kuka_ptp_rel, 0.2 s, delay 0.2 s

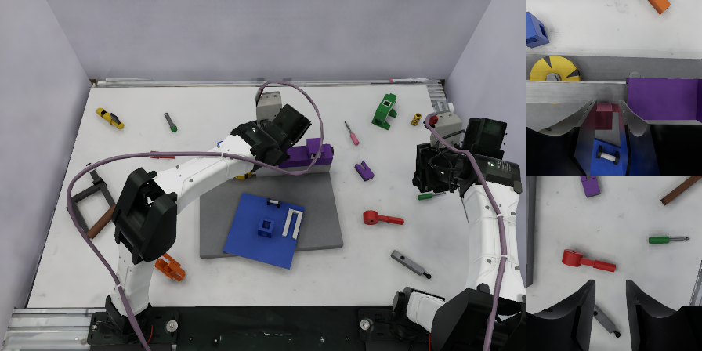R joints -16 67 64 -51 -18 -22, 278 -349 200, 63 13 -77, 19 -98 -1, 30. L joints -48 116 101 -41 -34 -43, 393 -7 151, 73 3 -69, 9 -99 5, 22. Camera -168 9 954, 52 0 -86, -1 -100 0

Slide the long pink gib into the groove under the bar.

R: GRIP(30.3)
L: PTP_REL {A1 -0.17, A2 0.08, A3 -0.10, A4 0.50, A5 -0.24, A6 0.29}
L: GRIP(21.3)
